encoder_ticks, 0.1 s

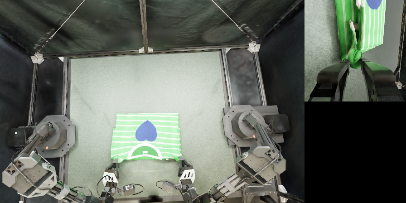R joints 46 32 9 -40 87 65, -145 -140 43, 76 14 -63, 64 -7 76, 15. L joints -50 28 19 42 80 -59, -139 164 39, 73 -23 -65, 65 -7 76, 10. Camera -66 -8 996, 21 -1 -98, -5 -100 0
2573,2410,2154,1596,3036,2786,15,1477,2367,2262,2523,2964,1376,10

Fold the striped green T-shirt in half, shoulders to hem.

2580,2406,2169,1600,3034,2795,0,1485,2376,2250,2528,2965,1382,0
